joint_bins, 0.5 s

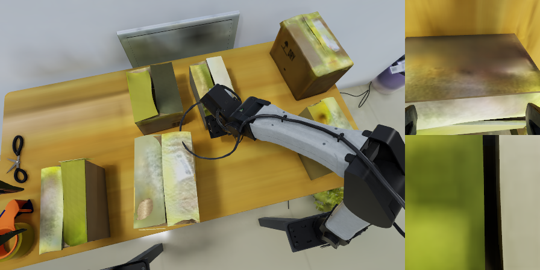R joints 34 110 77 -37 13 27, 376 -100 55, 39 0 -92, 8 -100 4, 68. L joints 43 95 87 -92 19 -47, 222 441 173, 9 -35 -93, 100 4 8, 90. Camera 120 26 709, 33 -8 -94, -22 -97 0

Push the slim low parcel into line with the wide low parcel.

125 140 146 123 128 129 176 128 128 128 128 128 128 233
